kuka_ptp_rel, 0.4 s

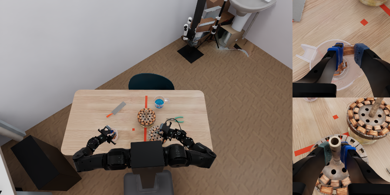R joints -1 63 -33 107 33 23 -1, 223 -87 172, 40 71 -58, 88 -48 1, 13. L joints -14 -71 57 78 -47 -24 -19, 250 238 126, 58 -53 -62, -67 -74 1, 18. Camera -161 -8 1370, 48 -1 -88, -6 -100 -2

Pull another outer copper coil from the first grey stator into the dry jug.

R: PTP_REL {A1 0.09, A2 0.09, A3 0.01, A4 -0.01, A5 -0.16, A6 0.25, A7 0.19}
R: GRIP(0.0)
L: PTP_REL {A1 -0.18, A2 1.34, A3 0.09, A4 -4.54, A5 0.29, A6 -1.47, A7 -1.89}
L: GRIP(0.0)
